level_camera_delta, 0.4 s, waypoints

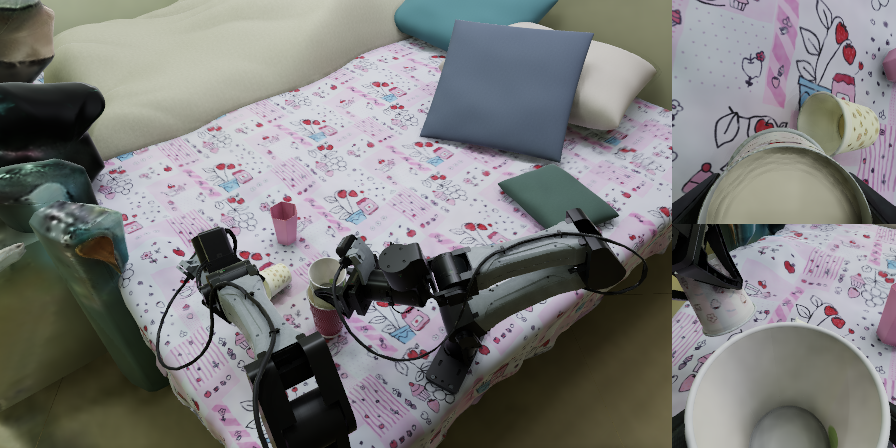R -12 742 585, -86 33 40, 41 -1 91, 72. L -198 775 582, -14 80 58, 59 -40 70, 59. Camera 901, 0 71 70, 100 0 0

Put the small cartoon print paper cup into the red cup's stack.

R501529501500500499499 L515468537525501460498
